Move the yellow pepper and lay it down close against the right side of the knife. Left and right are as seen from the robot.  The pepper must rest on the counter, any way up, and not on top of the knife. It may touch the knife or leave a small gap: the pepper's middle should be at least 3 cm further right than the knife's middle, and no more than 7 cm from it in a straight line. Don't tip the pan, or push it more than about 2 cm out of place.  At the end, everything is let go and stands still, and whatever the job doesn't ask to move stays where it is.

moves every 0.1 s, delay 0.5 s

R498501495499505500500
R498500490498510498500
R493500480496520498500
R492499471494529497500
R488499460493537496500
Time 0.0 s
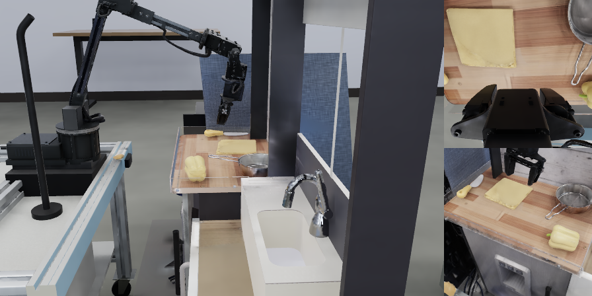C518 R501566491481597514506487599052

R485500454493541496500
R484501449492543496500
R484501448491544496500
R485503453491541497500
R487504458492537497500
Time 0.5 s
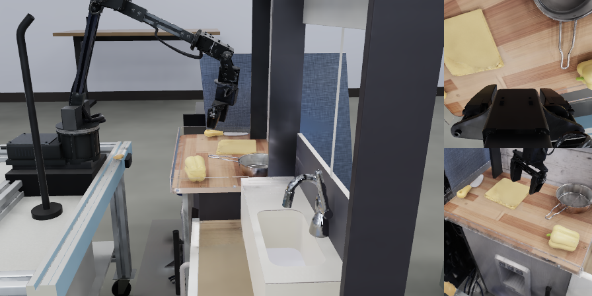C518 R496568483486598515544493589052

R491508468494529497500
R493510475495522498500
R496510484496512499500
R499510491497504499500
R501506496
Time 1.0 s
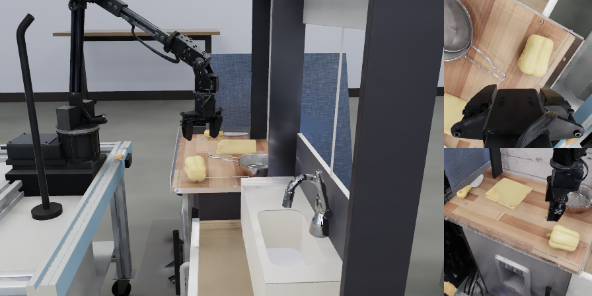C518 R488571462498600508593499537052

R501503497
R501501497
R501501497
R502501497
R502501497
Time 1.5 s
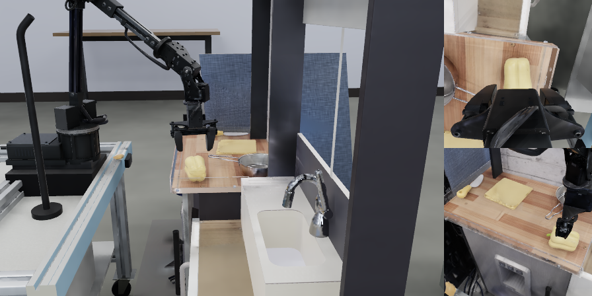C518 R486574456502600504599497517052

R501501498
hold
hold
hold
R500503500
R501506500
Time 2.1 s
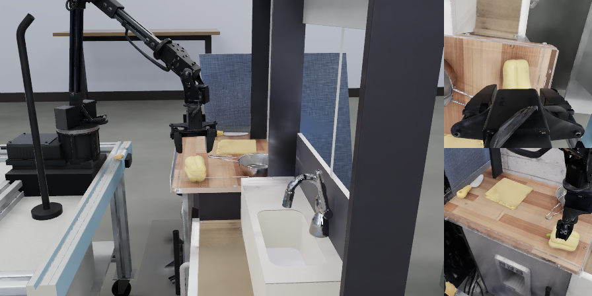C518 R486575455502600503599498517052

R501508500
R499505500
R499506501
R500507501
R499508501
R499506501
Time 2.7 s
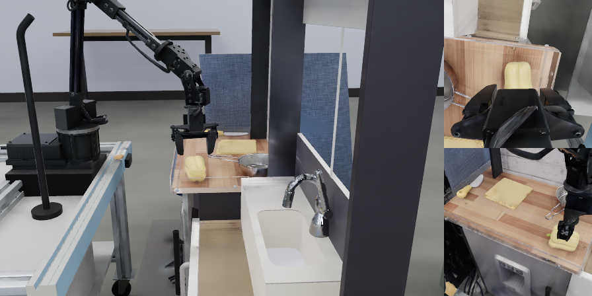C518 R487576455503600502599497517052

R499506501
R499508501
R499509501
R499506501
R499506501
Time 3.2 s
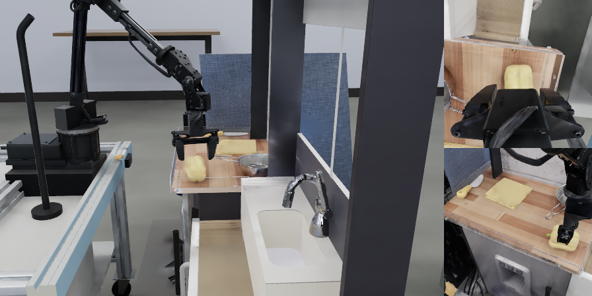C518 R487579455502600502599497517052

R499508501
R498507502
R498504502
hold
hold
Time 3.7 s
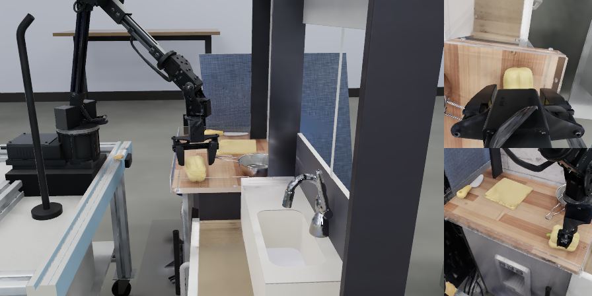C518 R487582454503600502599497517052

hold
R500501501501500501478
R500501501501500501478
R500500501500500500487
R500500501500500500491
R500500501501500500492
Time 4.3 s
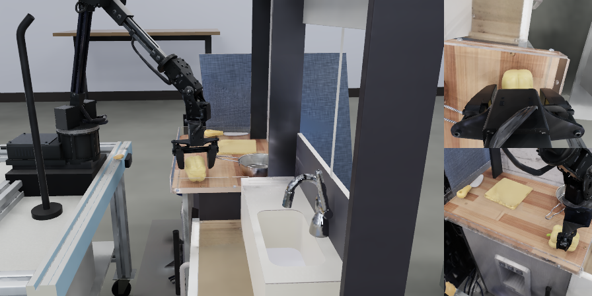C518 R487583454502600502599498516052

R500499500500500500492
R500494500
R499489500
R500478501
R500470503
R502462512500498498490
R506457520499496497490
R508466534499488497490
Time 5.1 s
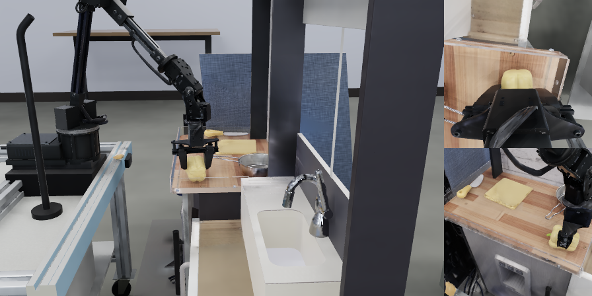C518 R486583455500600503599500516039

R511476547499479497490
R511488555499469498490
R512494558500463498490
R510497558500457499490
R510499558500454499490
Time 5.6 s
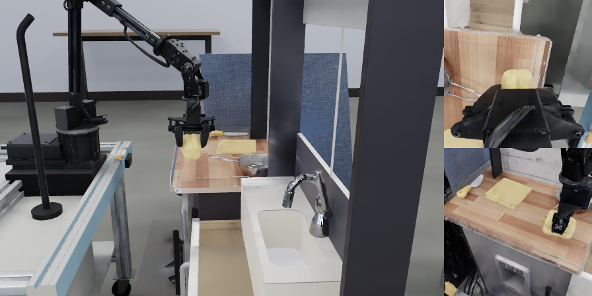C518 R485569461499600504598501520039

R508502559500453500490
R508503559499452500490
R507503558499454500490
R507503558499455501490
R506504555499460501490
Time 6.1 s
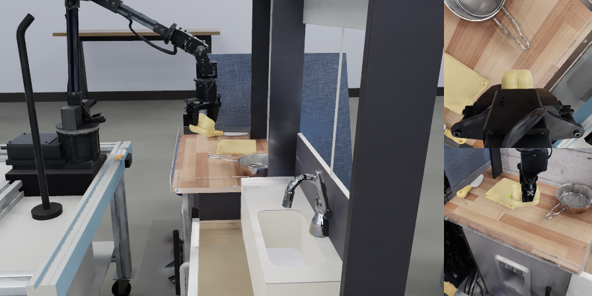C518 R491566483500600504575498566039

R506505552499465500490
R504508544499473500490
R503511538499480501490
R501514528499489501490
R501517521499495500490
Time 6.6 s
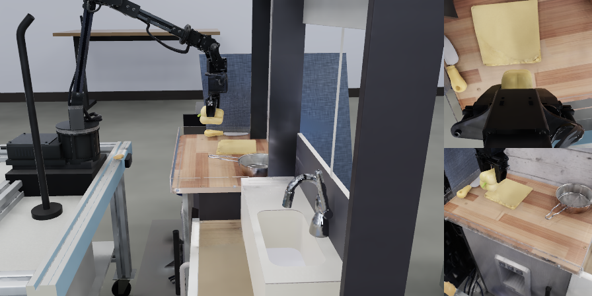C518 R497566511498600503502497600039

R500515512
R500512507
R499506504
R500501502
hold
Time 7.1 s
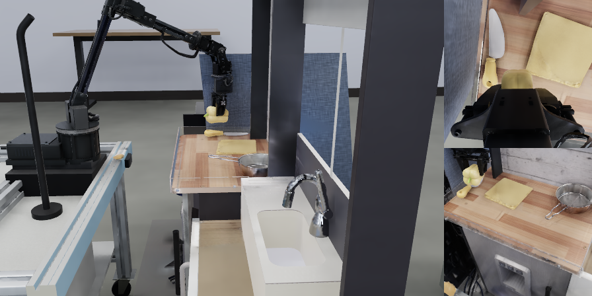C518 R498572526496600501474498596039

hold
hold
hold
R499500502
hold
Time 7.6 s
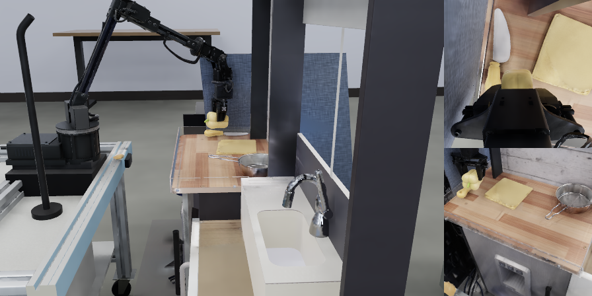C518 R499575527496600501472498596039

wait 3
R499505500
R499511500
R498516498
R496519497
R497516498
R497514498
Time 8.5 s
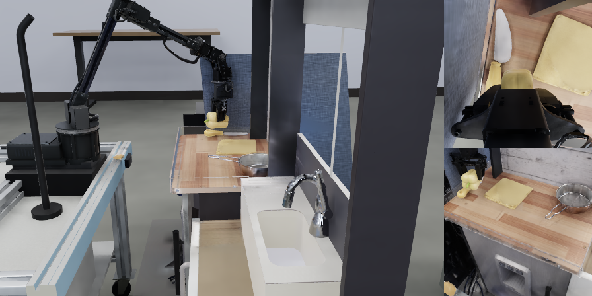C518 R499575528498600502472498596039

R498511499
R497508498
R498505499
R498503499
hold
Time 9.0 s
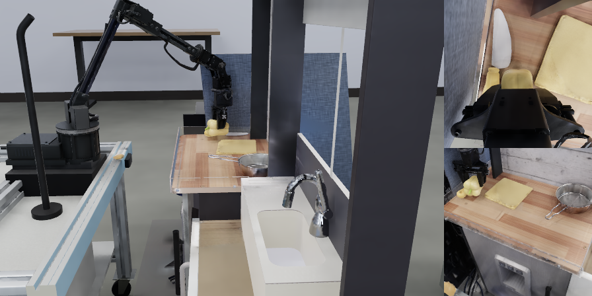C518 R499581528499600502472498596039

hold
hold
R499501500500500501514
R500501499500500501514
R499501500500500500510
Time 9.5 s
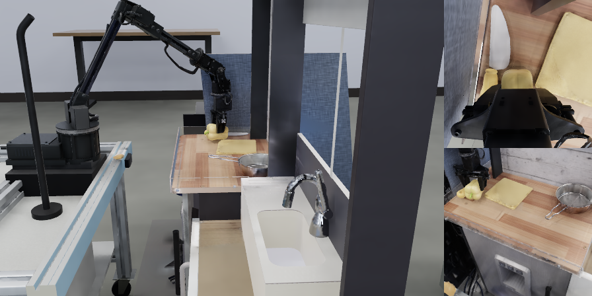C518 R498583528498600502472498596039

R500500500
hold
hold
hold
R500489500
R500479500
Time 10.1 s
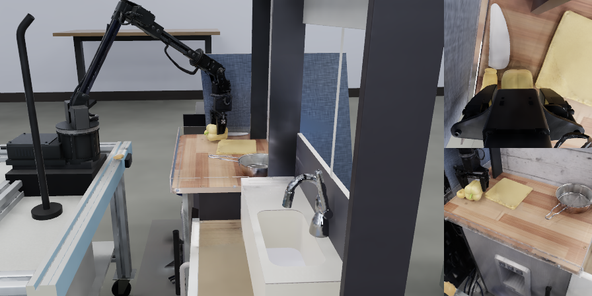C518 R498584528498600502472498596051

R500466500
R501455501
R503459502
R503470502
R501484500
R501492500
R501496500
R501496500
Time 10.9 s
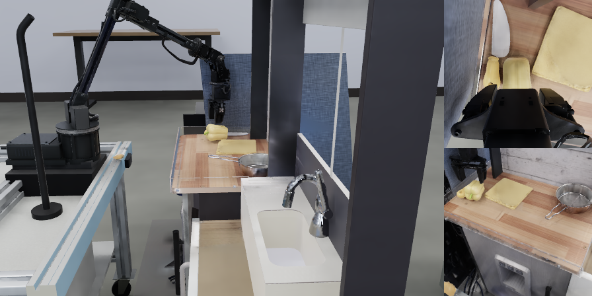C518 R497572527496600500471498596051

R501496500
R500497500
R500498499
hold
hold
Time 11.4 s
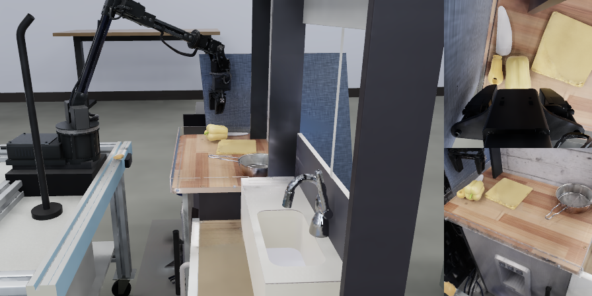C518 R497569527496600501471498596051

hold
hold
hold
hold
hold
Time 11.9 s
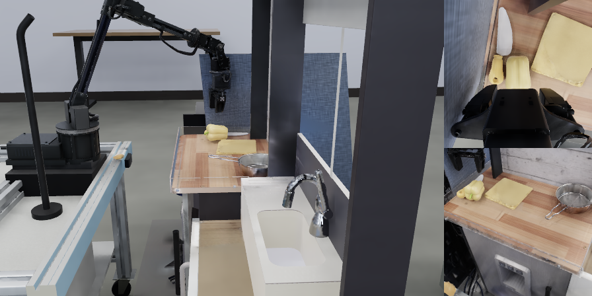C518 R497568527497600501471498596051

hold
hold
hold
hold
hold
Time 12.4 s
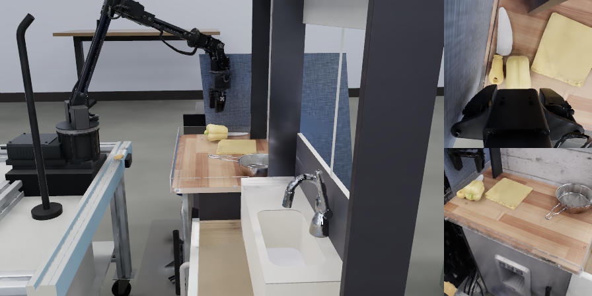C518 R497568527497600501471498596051

hold
hold
hold
hold
hold
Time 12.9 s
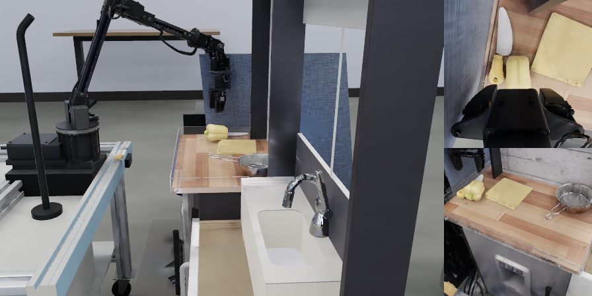C518 R497568527497600501471498596051

done
